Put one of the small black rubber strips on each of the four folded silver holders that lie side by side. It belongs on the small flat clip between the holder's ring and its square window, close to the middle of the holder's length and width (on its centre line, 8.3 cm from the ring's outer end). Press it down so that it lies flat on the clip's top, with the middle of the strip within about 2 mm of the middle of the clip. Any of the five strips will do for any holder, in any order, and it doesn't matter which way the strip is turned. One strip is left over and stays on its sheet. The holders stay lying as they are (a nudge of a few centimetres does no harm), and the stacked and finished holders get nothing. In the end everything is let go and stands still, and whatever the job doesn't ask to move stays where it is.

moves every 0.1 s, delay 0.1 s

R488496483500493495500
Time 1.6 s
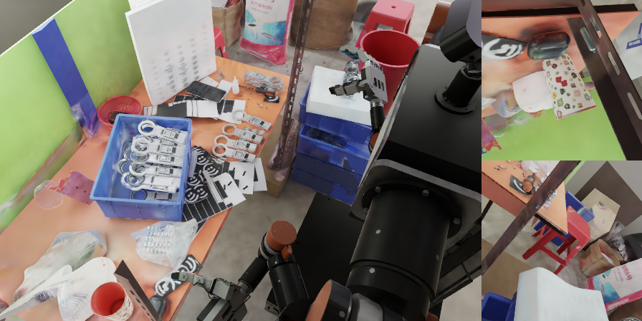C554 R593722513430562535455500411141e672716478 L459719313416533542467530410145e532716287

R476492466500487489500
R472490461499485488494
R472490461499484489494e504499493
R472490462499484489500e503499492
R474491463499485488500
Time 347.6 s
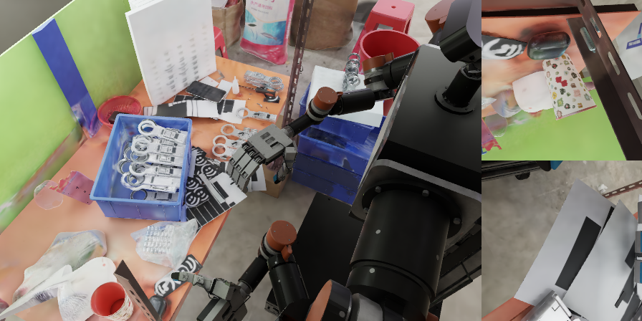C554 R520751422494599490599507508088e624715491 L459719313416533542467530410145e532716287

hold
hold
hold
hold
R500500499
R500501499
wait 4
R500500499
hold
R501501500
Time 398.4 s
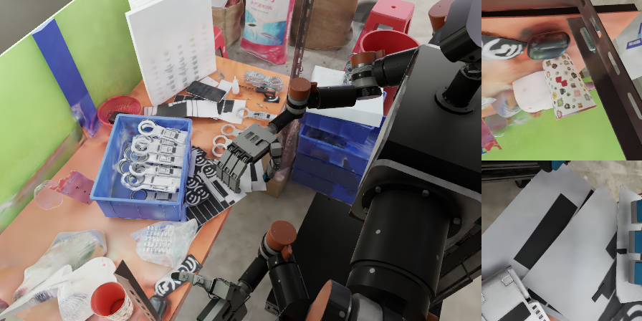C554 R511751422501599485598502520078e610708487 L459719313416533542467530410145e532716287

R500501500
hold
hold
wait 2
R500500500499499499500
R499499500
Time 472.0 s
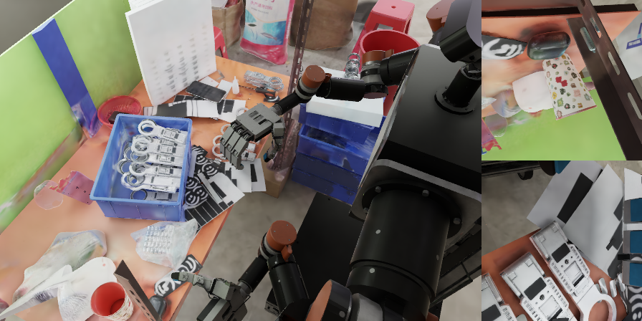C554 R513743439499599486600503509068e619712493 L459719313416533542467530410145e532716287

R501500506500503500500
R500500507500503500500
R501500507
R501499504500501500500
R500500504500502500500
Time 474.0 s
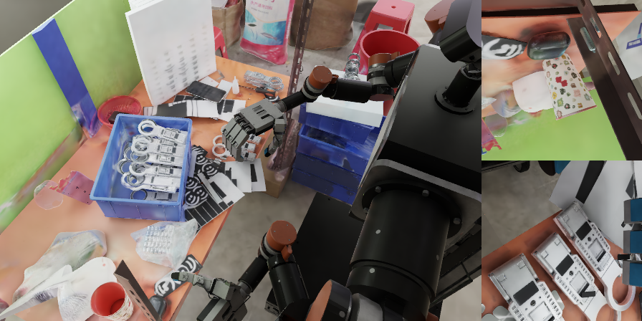C554 R514744446497599486600503499068e625714493 L459719313416533542467530410145e532716287

R500501502
hold
R500501501
R500502501500501500500
hold
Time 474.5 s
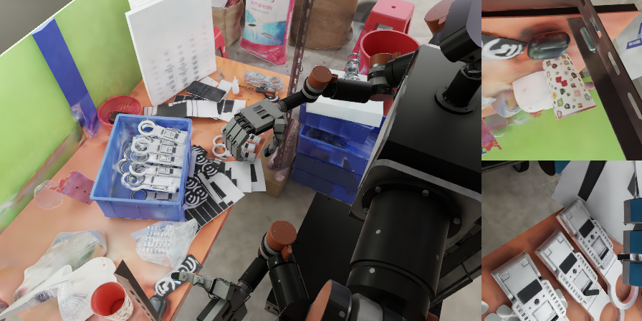C554 R514745447497599485600503498068e625714493 L459719313416533542467530410145e532716287

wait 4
R500500501
R500501503
R500502502
R500503501
R500503500
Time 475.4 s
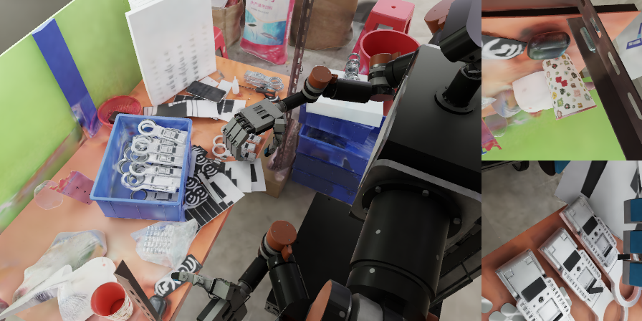C554 R514746447497599485600503498068e626715493 L459719313416533542467530410145e532716287

hold
R500501500
R500502500
R500503500
R500503500
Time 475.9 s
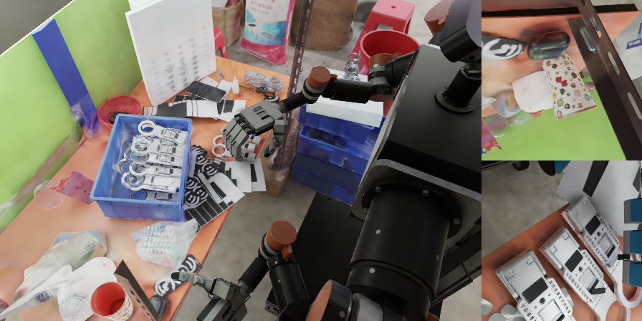C554 R514747447497599485600503498068e626715493 L459719313416533542467530410145e532716287

R500502500
R500502500
R500503500
R500503500
R500502500
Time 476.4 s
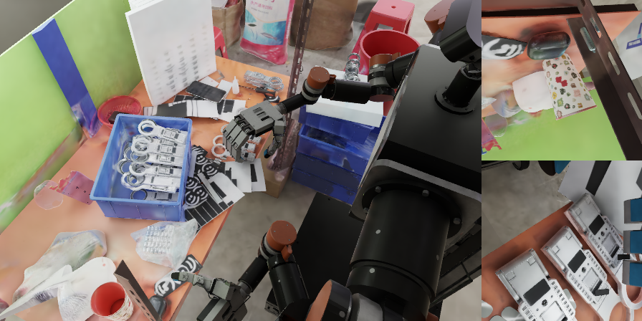C554 R514748447497599485600503498068e625715492 L459719313416533542467530410145e532716287

R500502500
hold
hold
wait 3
R500501500
R500502500
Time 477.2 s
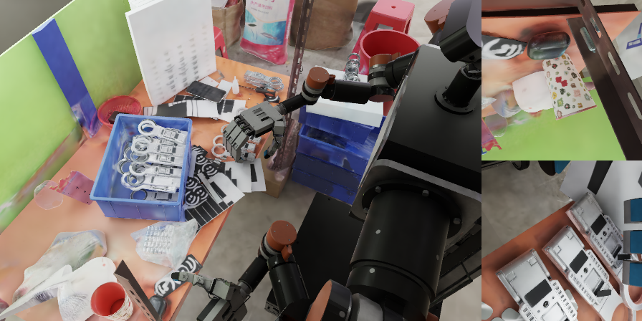C554 R514749447497599485600503498068e625715492 L459719313416533542467530410145e532716287

hold
R500501500
R500502500
hold
hold
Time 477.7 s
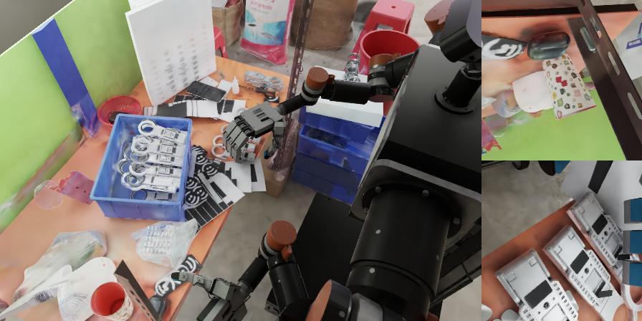C554 R514749447496599485600503498068e625715492 L459719313416533542467530410145e532716287

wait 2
R502501501500500500506
R503501501500500500506
R503500502500500500508
R503500502500500500507
R503501502
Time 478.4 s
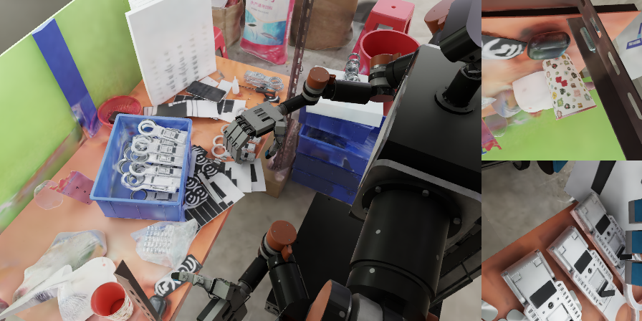C554 R515749448496599485600503498075e626715492 L459719313416533542467530410145e532716287

R502501501
R502500501500500499507
R502500501500500499507
R502501502
R502501502
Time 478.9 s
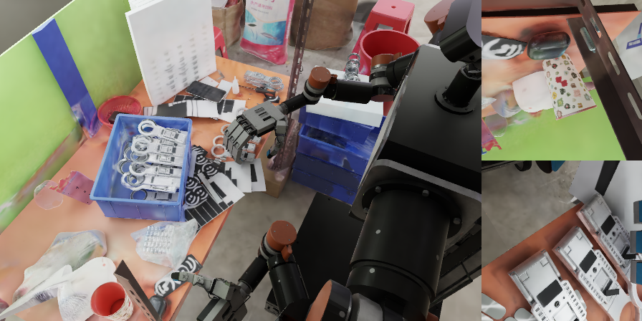C554 R516749448497599485600503498081e627715493 L459719313416533542467530410145e532716287

R502501501
R502501501501500500508
R502501501500500500507
R502501501
R502501502
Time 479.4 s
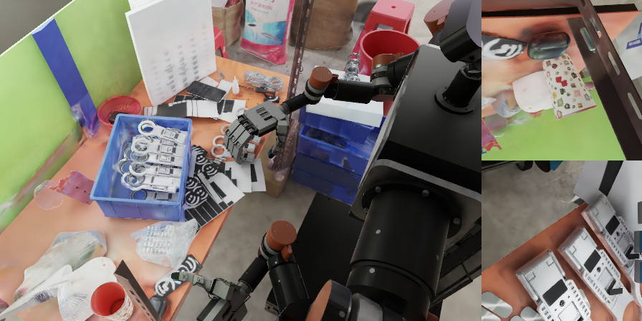C554 R517750449497599485600503498087e628715493 L459719313416533542467530410145e532716287

R503501502
R503501501
R501500501
hold
hold
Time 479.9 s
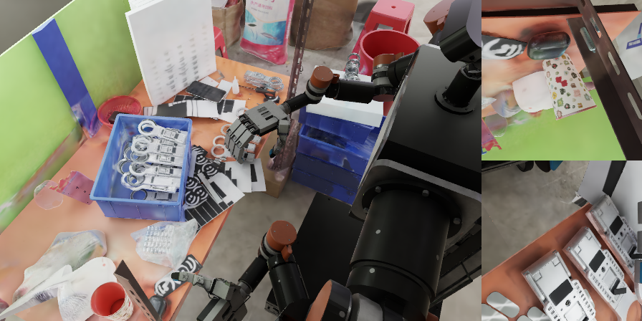C554 R518750450497599485600503498088e629716494 L459719313416533542467530410145e532716287

hold
R500499500
R500497500
R500495500
R500494500
R498496501
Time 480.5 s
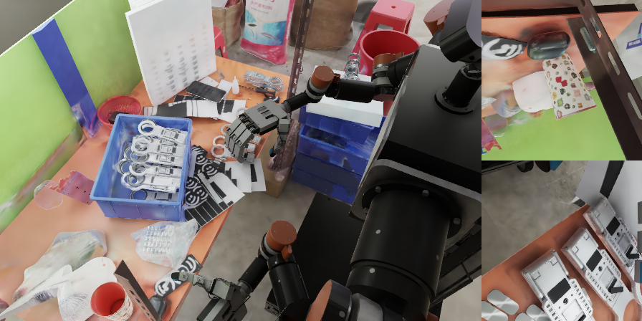C554 R518748450497599485600502498088e629715494 L459719313416533542467530410145e532716287

R497498501
R497499501
R498499501
R498499501
R498499501
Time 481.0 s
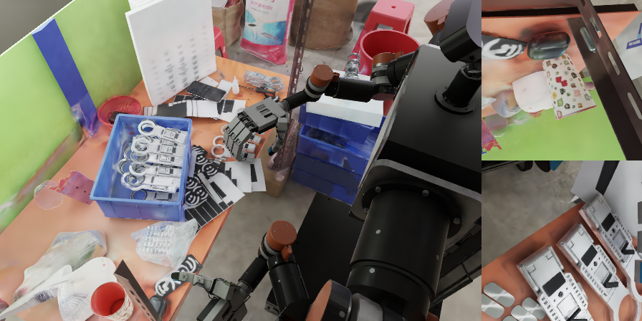C554 R516748450497599485600503498088e628715495 L459719313416533542467530410145e532716287

R498499501
R498499501
R498499501
R498499501
R498499501
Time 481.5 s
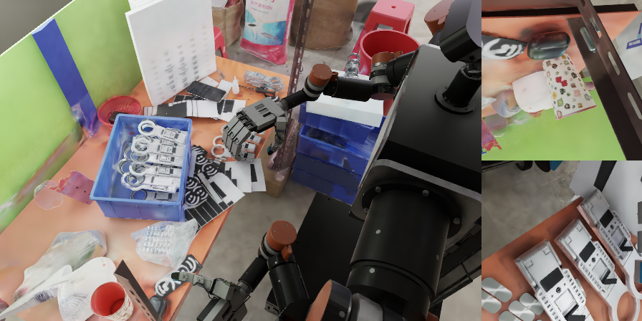C554 R515747451497599485600502498088e627715495 L459719313416533542467530410145e532716287

R498500501
R497500501
R497499501
R498499501
hold
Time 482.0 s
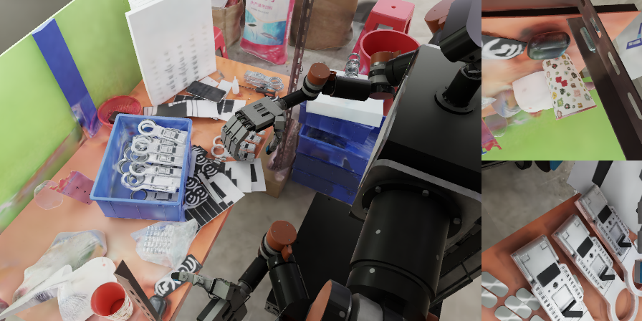C554 R514747452497599485600503498088e626714495 L459719313416533542467530410145e532716287

hold
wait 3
R501501501
R502501502
R502501502
R502502502
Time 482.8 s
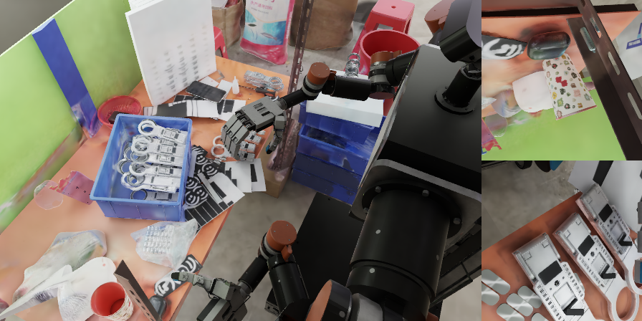C554 R515747452497599485600503498089e626714495 L459719313416533542467530410145e532716287

R502501501
R502501501
R501502502
R501502502
R502502501
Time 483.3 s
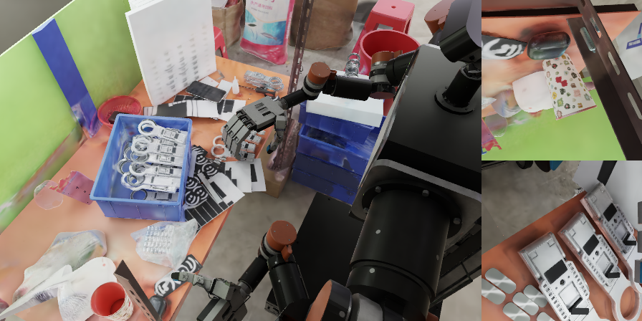C554 R515748453497599485600503498089e627714495 L459719313416533542467530410145e532716287

R502502501
hold
R500502500
R500502500
R500502500
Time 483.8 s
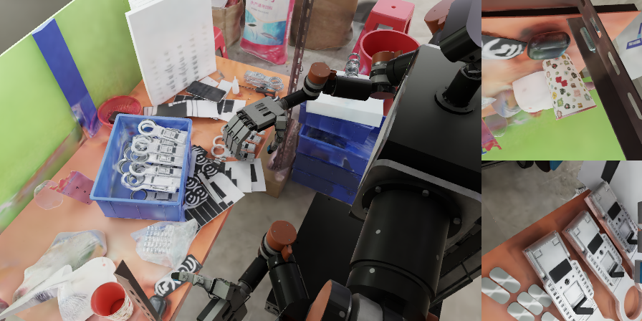C554 R516749453497599485600503498089e627714495 L459719313416533542467530410145e532716287

hold
R500502500
R500502500
R500502500
R501502500
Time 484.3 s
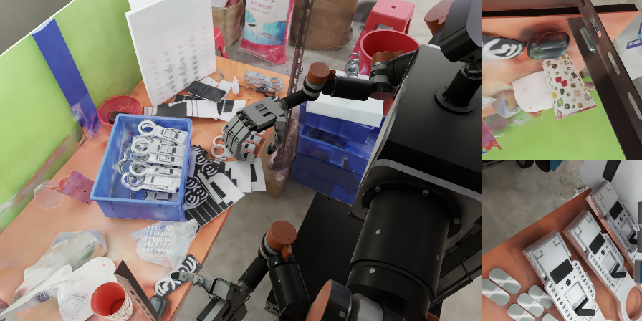C554 R516750453497599485600503498088e627714495 L459719313416533542467530410145e532716287

hold
hold
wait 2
R500499500
R500497500
R500495499
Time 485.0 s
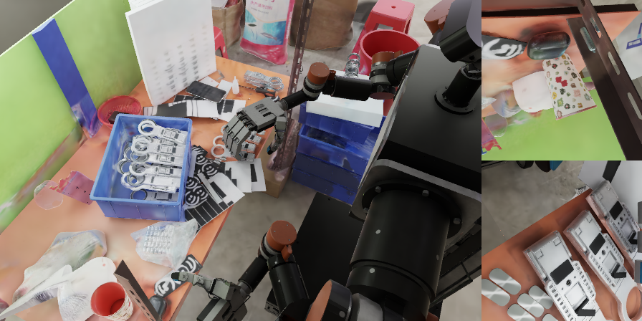C554 R516749453497599485600503498089e627714495 L459719313416533542467530410145e532716287

R499494499
R497492498
R495490496
R496493497
R495495495
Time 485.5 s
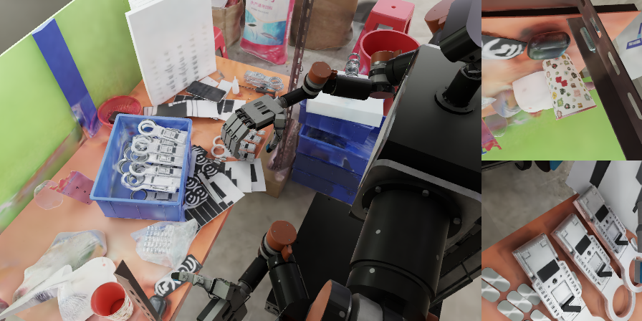C554 R514745452497599485600503498089e626714496 L459719313416533542467530410145e532716287

R493493493
R495495495
R499499499
hold
hold
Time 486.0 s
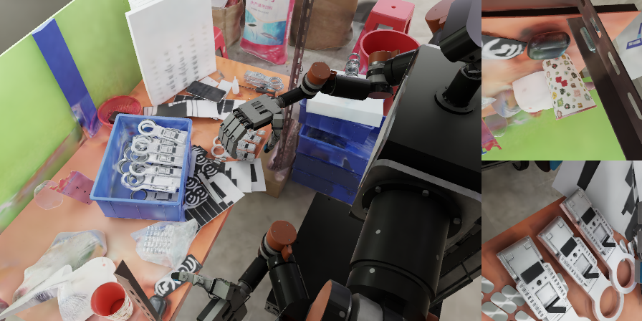C554 R512743450497599485600503498089e624713495 L459719313416533542467530410145e532716287

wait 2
R500499496501499500500
R500497492501498500500
R499497489500497500500
R499499487500496500500
R499499486500495500500
R499499486500495500500
